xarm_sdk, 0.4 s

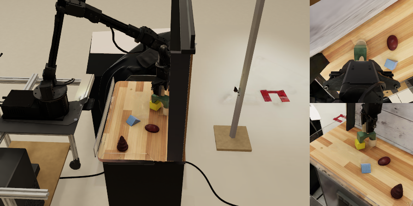R 340 54 88, -1 1 -100, -54 -84 0, 33. Camera 354 -801 712, -3 78 -62, 100 4 0
arm.set_servo_cartesian([340.0, 54.0, 87.5, -180.0, 0.5, -32.5])
arm.set_gripper_position(496)

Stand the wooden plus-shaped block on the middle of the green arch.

arm.set_servo_cartesian([340.7, 57.7, 86.9, -179.8, 0.3, -33.1])
arm.set_gripper_position(205)
